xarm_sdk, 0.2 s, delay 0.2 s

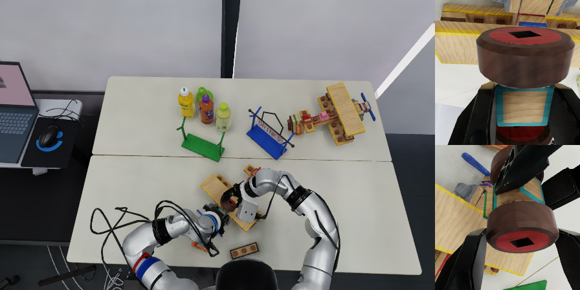R 275 27 171, -16 57 -81, 17 82 55, 51. L 250 50 144, 46 -35 -81, 62 78 2, 31. Camera 41 49 1048, 44 2 -90, 2 -100 -2
right.set_servo_cartesian([275.4, 27.4, 170.5, 145.9, -13.4, 177.2])
right.set_gripper_position(534)
left.set_servo_cartesian([249.8, 49.6, 144.5, 178.9, 35.6, 140.8])
left.set_gripper_position(325)

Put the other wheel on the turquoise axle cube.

right.set_servo_cartesian([267.6, 32.3, 164.6, 146.2, -13.8, 178.1])
right.set_gripper_position(383)
left.set_servo_cartesian([253.5, 47.8, 149.6, 178.5, 36.5, 140.7])
left.set_gripper_position(171)
